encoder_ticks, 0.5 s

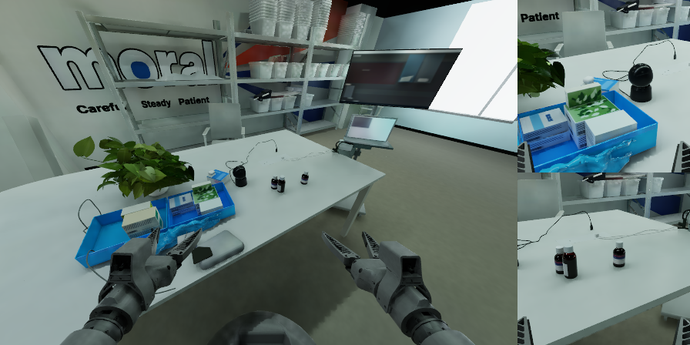R joints -127 3 8 -163 5 -16 6, 351 -252 219, 94 2 -34, 1 -100 -1, 119. L joints 127 -3 -9 -164 -4 16 -6, 354 265 232, 95 1 -33, 0 -100 -3, 119. Base. Camera 49 24 657, 83 -1 -55, 0 -100 1
602,2087,2134,196,2107,1871,2122,119,3490,2009,1946,184,1999,2228,1982,119,0,0,2048

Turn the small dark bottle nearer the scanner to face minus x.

602,2086,2134,196,2107,1870,2122,119,3490,2009,1946,184,1999,2228,1982,119,22,-12,2069
